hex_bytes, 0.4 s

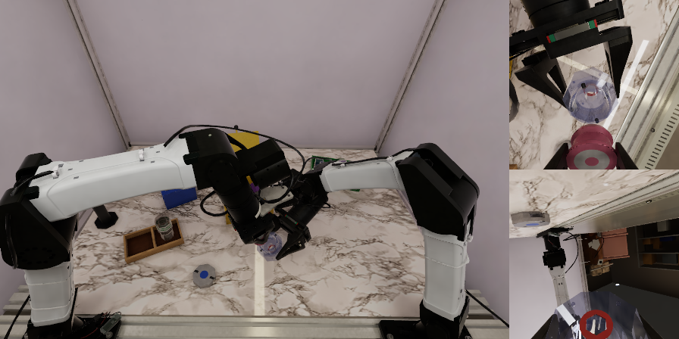R 50 519 320, -69 33 -64, 64 -12 -76, 61. L 19 443 307, 31 95 10, 42 -4 -91, 37. Camera 643, 1 65 76, 100 -2 0

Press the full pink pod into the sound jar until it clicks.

800800800800800800CA58048067FD8108067F4FFF
